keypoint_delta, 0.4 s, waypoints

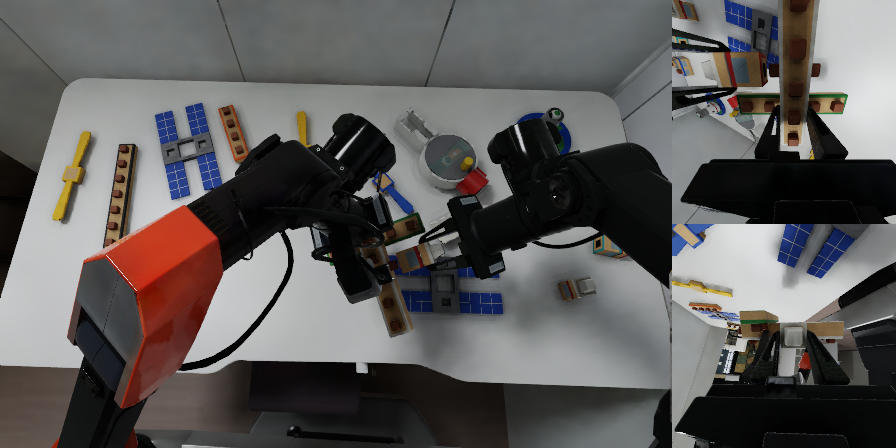R 135 529 135, -60 80 -9, 31 12 -94, 31. L 48 549 160, 41 91 -2, -89 39 -24, 31. Camera 690, 0 95 32, 100 0 0

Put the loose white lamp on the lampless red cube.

R495503497508502473488494531 L500501500528487507472511492
